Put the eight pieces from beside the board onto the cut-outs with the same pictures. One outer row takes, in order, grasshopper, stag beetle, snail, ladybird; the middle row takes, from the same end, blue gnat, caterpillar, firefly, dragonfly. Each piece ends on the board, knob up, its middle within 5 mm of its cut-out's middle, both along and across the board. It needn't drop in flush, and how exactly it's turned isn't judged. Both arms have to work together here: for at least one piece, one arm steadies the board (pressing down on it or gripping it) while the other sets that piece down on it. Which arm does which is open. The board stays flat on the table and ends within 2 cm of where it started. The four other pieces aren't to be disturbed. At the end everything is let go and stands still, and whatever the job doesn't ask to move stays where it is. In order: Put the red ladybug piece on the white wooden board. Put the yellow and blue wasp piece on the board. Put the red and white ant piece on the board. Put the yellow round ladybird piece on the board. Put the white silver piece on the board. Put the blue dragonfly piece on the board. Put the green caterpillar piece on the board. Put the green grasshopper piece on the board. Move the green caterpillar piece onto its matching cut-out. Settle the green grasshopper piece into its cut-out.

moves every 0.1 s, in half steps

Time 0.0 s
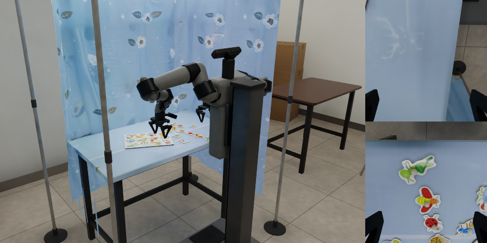C520 R538671729498600498423497436089e622613723 L467672672499600500565501424089e460584597

R499500502501500498500 L497502503500500500460
R496498509505502494500 L492504509499500498460
R485496521503506497500e483484513 L473508522499502498460
R474492539504510501500e476480517 L454512536500504500460
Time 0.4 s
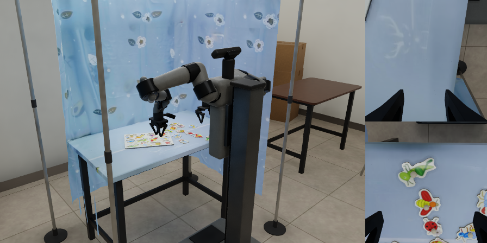C520 R537672729501600497423499436089e620613724 L463673674499600500564501423032e460585598

R458488562504516501500 L427516558500506500460e487514543
R445486570504518501500 L411518574501506498475e485522556
R438490574502520501500e438508524 L391514590502506499495
R432486574501520504500e432494526 L390514596502508499500
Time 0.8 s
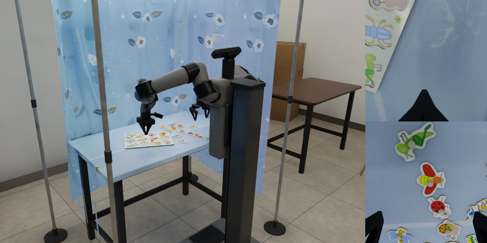C520 R528672741502600498416500445089e611615728 L443676688498600500561501421000e457589608

R432482582505522503500 L395520592502510499500
R434482575505520503500 L406524585499508496500
R449488554502514501500e445484518 L432524567499506496500
R462492540500512500500e457470517 L453520555501506498500
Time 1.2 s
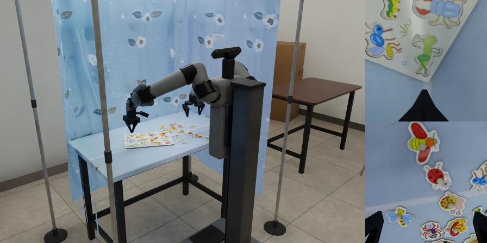C520 R517671753501600498411500455089e599615731 L422679702498600500558501419000e456598622

R475486530502508501500 L483516536501506498500
R483484521502506501500 L496512522
R492492509e493478504 L503508510
R498496507e497480505 L502502506
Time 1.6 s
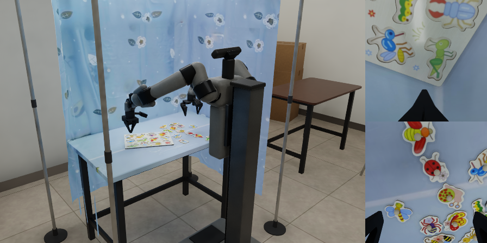C520 R514670755500600498410499456089e596612732 L421681705498600500557501418000e457600627

R498492509 L503502503
R502494514 L503502503
R503494512 L503502503
R502496508 L503502503
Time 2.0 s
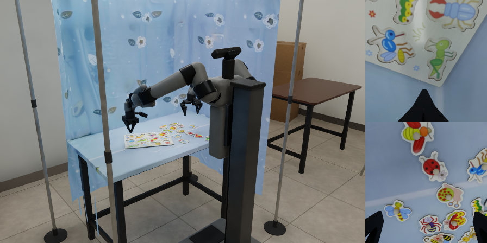C520 R514669756500600499410499457089e596610732 L421681706498600500557501418000e457600627

R501498504
hold
hold
hold
R500504500500502500460
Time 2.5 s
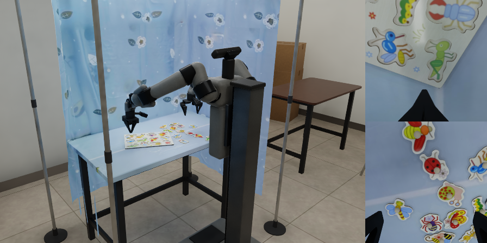C520 R514669756500600499409500458083e596610733 L421681706499600500557501418000e457601627

R498508501500504500460 L498500501
R496524495495514497460 L494502502
R493538490489524497473e490484503 L490506501
R490558486484534496489e486490502 L484516502
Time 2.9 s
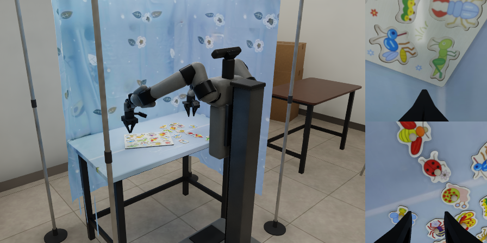C520 R514675756502600495404501470030e595610732 L419682706498600500557501418000e457601628

R488562487482540497500 L482526503
R481554491484540501500 L485538504
R481564478482534501500 L489546505
R487564477485522500500e484520496 L495548506
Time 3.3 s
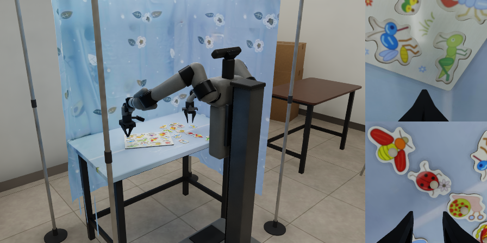C520 R512686756501599486400501496029e593613732 L416689706499600499557499418000e458606632

R491554482490514501500e482510497 L497548505
R492534488494504502500 L500536506
R488520495 L500526506
R492518494 L500516506
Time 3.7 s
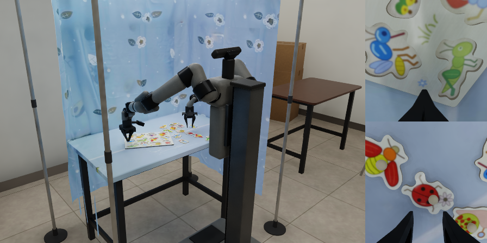C520 R512692755501599483400501500029e591615731 L416696706500600499557499418000e459610634

R494516493 L499512504
R495514491 L499510504
R496512493 L497508503
R496508493e494494502 L497502505
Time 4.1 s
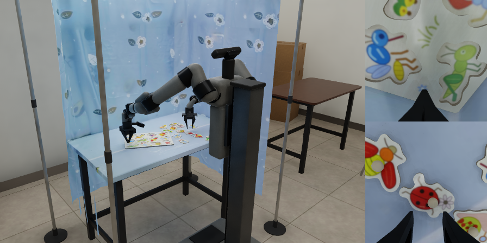C520 R512695755501599483400501501029e590616731 L416698706500600499557499418000e460611635

R496504493e494492502 L497500505
R495500491 L497498505
R492496494 L497498505
R493498491 L499498502
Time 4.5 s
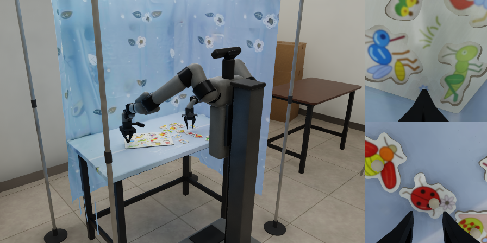C520 R512695755501599483400501500029e590615731 L416698706499600499557500418000e460611635

R495502491 L499498502
R496500495
R496500495
hold
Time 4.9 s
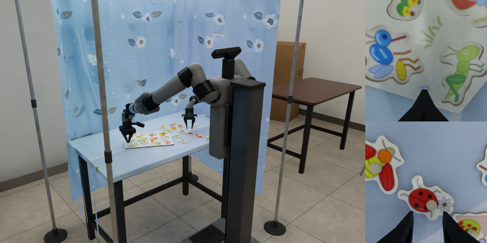C520 R511695754500599483400500500029e589615731 L415698707499600500557500418000e460611635

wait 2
R499514496
R496526495
R498532494
R503534495
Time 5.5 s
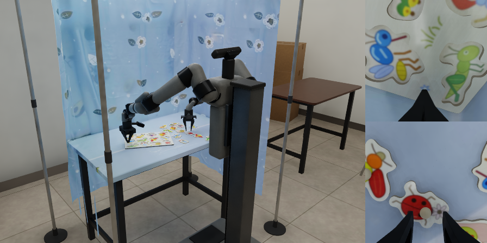C520 R510698753499598482400499500029e588617731 L415698707499600500557500418000e460611635

R504524499
R504518501
R505510503
R505508503
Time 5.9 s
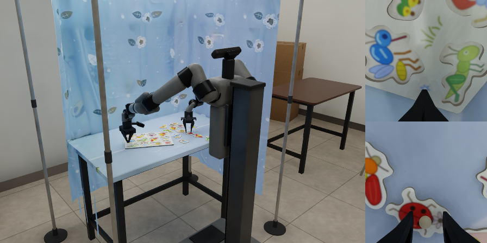C520 R509700753499598482400499500029e587618731 L415698707499600500557500418000e460611635

R506506505
R506506505
R506504505
R506504505
R505504503
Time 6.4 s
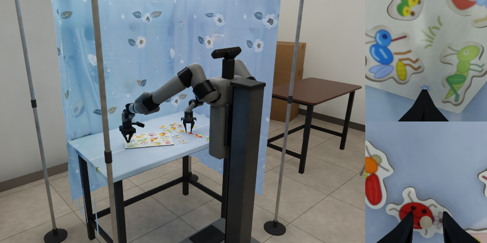C520 R510701753500598482400500500029e587618731 L415698707499600500557500418000e460611635

R503504503
R501500502
hold
hold
hold
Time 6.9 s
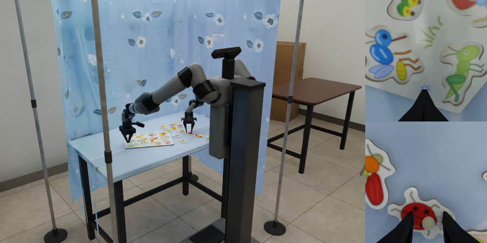C520 R510701753500598483400500500029e587618730 L415698707499600500557500418000e460611635

R500498500500502500478
R500500500500502500478
R500500500500502500489
hold
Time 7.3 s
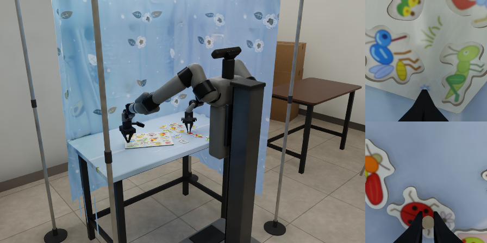C520 R510701753500598483400500500011e587618730 L415698707499600500557500418000e460611635

hold
hold
R499490498500500500504 L500506500
R500482500 L500510500
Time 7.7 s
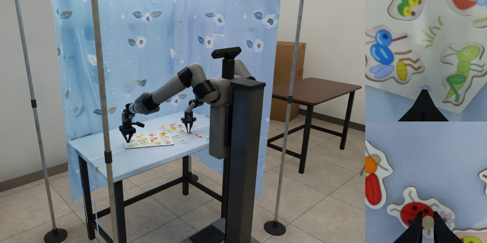C520 R510700753499598483400499501011e588618731 L415698707499600500557500418000e460611635

R499468498 L501512502
R502458499 L501514502
R481454485502508499500 L503510503
R464460469502516499500 L503508503
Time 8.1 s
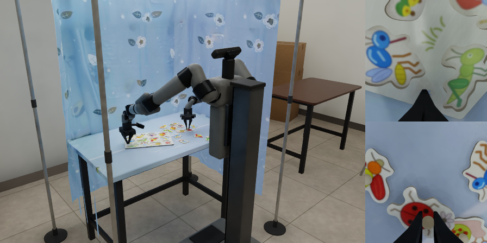C520 R507694751499599483400500505011e589616731 L415700707499600500557500418000e460612636

R434474430500524500500 L501506502
R413482408498532501500 L501506502
R390488384498536501500 L502506499
R379490377499538502500 L504508501
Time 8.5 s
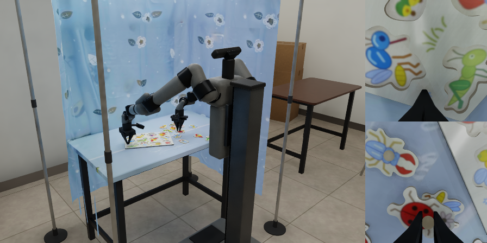C520 R490691733495599484405500531011e582619729 L415700707499600500557500418000e460612637

R393494389501532502500 L506508500
R408494406499526502500 L506510498
R442500442500518500500 L505512496
R468504468500510500500e462498490 L507514494
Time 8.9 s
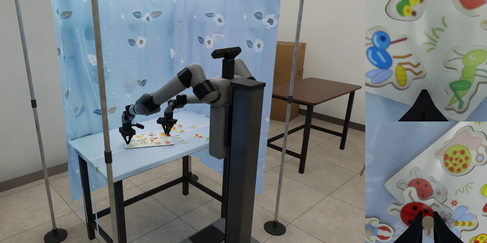C520 R474690716491598484411499546011e568625725 L415700707499600500557501418000e460612637

R491516490e482494497 L507514494
R499522502 L506514492
R497516505 L506514492
R497514503 L506514492
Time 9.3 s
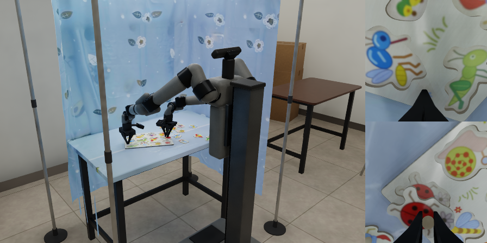C520 R474693716491599485412500548011e566625724 L415700707498600501557501418000e460612637

R498512501 L507514494
R500510500 L507514494
R499506502 L507512494
R499504502 L507512494
L506512492
L506512492
L507514494
